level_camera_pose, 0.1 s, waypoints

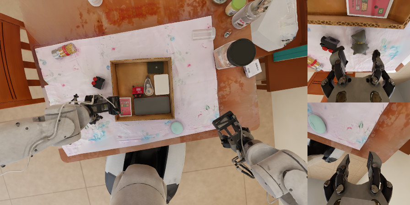R 285 592 -183, -10 98 14, 82 0 57, 54. L -237 654 -102, 4 100 4, 11 3 -99, 78. Camera 706, 0 99 -13, 100 0 0
R571648204490598514582500557054 L441663224504600504511503401078

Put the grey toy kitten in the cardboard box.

R571648204490598514582500557053 L441670224503600502509502400078
